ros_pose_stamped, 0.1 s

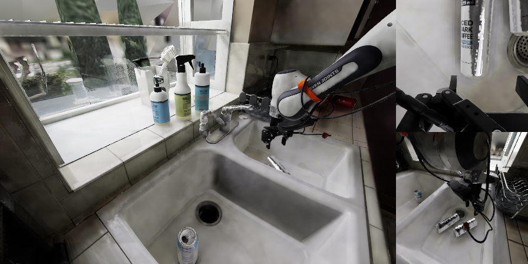R 490 -207 -53, -9 -11 -99, 58 80 -14, 75. Camera 343 493 400, 58 -62 -52, -73 -69 0
pose: {position: {x: 0.4902, y: -0.2073, z: -0.0528}, orientation: {x: -0.309, y: -0.949, z: 0.065, w: 0.025}}
gripper: {position: 0.0747}

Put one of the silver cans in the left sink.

pose: {position: {x: 0.4906, y: -0.2104, z: -0.0626}, orientation: {x: -0.313, y: -0.947, z: 0.065, w: 0.026}}
gripper: {position: 0.0753}
